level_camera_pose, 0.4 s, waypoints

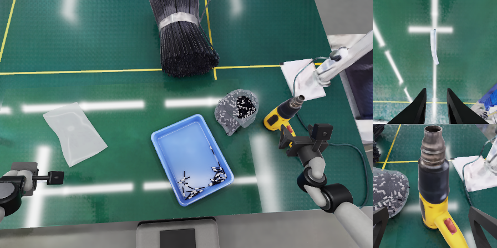R 384 652 211, -1 40 92, 100 0 1, 89. L -512 764 46, -40 92 -2, 7 1 -100, 23. Camera 852, 3 95 32, 100 -3 0
R596663303499540592600500501089 L372691262460592498507501400023

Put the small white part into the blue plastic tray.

R596663303500540592600500500090 L369695262459591497507500400024
